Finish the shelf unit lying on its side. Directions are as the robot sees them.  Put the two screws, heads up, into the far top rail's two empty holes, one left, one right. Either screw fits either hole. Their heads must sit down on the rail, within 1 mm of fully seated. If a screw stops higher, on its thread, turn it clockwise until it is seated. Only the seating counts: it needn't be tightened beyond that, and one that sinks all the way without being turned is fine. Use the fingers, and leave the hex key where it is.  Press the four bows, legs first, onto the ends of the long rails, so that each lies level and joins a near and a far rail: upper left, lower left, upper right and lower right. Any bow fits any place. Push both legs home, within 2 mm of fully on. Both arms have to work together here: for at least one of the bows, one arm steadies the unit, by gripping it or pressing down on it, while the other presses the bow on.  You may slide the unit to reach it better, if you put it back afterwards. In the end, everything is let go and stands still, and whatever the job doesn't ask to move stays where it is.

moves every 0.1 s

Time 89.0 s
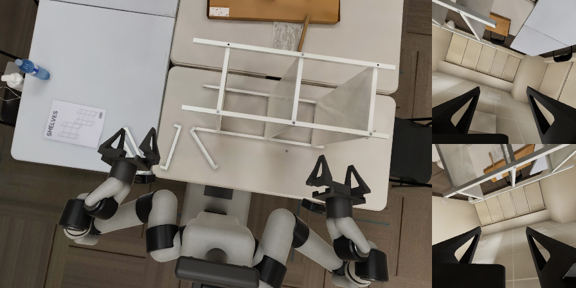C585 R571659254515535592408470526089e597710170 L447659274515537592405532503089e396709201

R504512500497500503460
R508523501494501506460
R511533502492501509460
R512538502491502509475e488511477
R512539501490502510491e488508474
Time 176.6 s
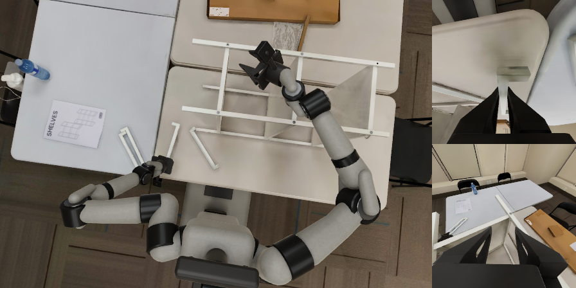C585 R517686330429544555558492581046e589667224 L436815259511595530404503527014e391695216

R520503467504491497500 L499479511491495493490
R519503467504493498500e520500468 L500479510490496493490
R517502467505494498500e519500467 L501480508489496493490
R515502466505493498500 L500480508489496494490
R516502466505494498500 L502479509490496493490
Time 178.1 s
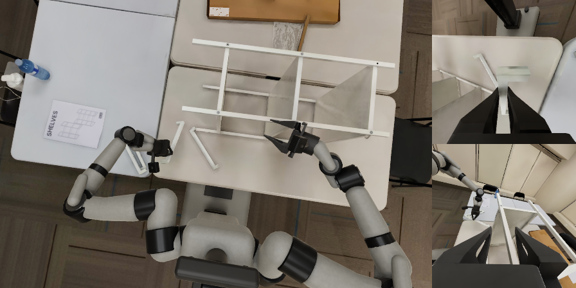C585 R534687277412526540531467589046e596651175 L445787264543588477410544500014e393699219

R512521469501496506500 L521479500489501492490
R512523472501496508500 L522479500489500493490
R514527475501496510500 L523478501489500493490
R516531476500496510500 L523477501490501493490
R514532479499496511500 L523477501490501494490
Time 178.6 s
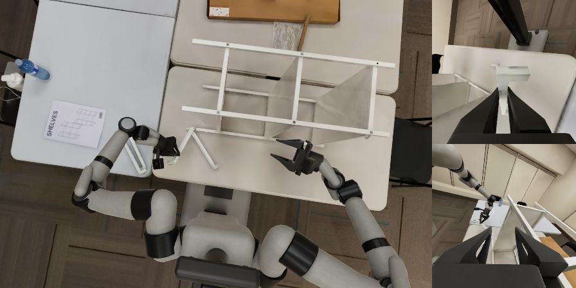C585 R541698264407510534530468590046e596653175 L455779262551576459415551489014e398701226

R513533483499496511500 L525476499489502494490
R512534485498496512500 L524476500489502494490
R512534488498496513500 L526475501489501495490
R513535490498496514500 L527474500489500495490
R512534491498497513500 L527475500490500495490
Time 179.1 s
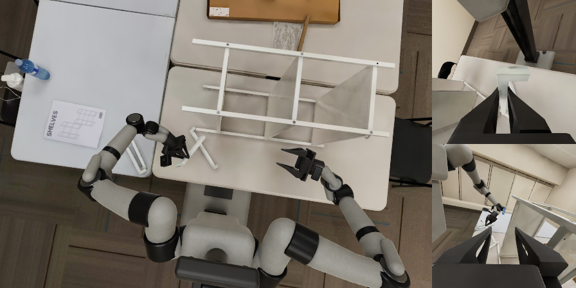C585 R549714258404491528529475592046e601666183 L467770258556561443419554478014e404697236

R508528493498497511500 L528474500489500495490
R506522496498498509500 L530473499487499495490
R505517498499498506500 L527476500489499495490
R498509499499499503500 L527476501490499496490
R491502501 L528475499488498496490e506499505
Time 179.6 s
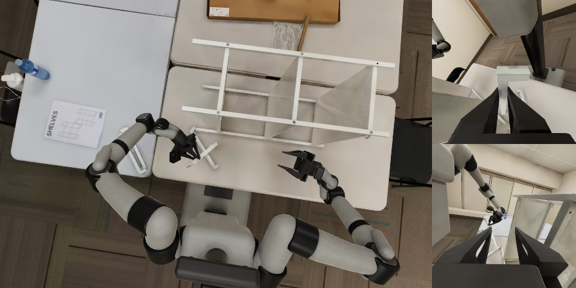C585 R551722257405482526530481593046e603676186 L479759257560543433423552464014e411693243

R489499502 L528476499489498496490e502502501
R493500501 L527476498488496496490
R497501500 L528476496486495496490
L525477496488497496490
L526473500489496496490
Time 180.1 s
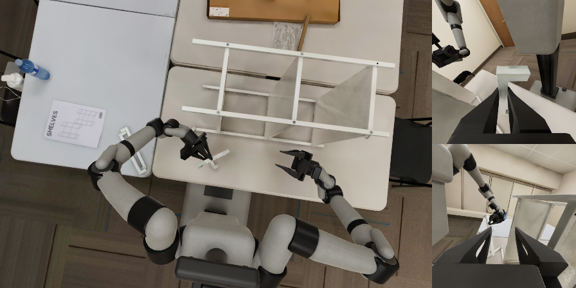C585 R549722257405481526530481593046e603676187 L492748256567525430429547448014e412693243

R498501499 L528471502488494496490
L525474500489495496490e497502498
L525474501489494495490e497503497
L525472502487492494490
L520478501488492496490
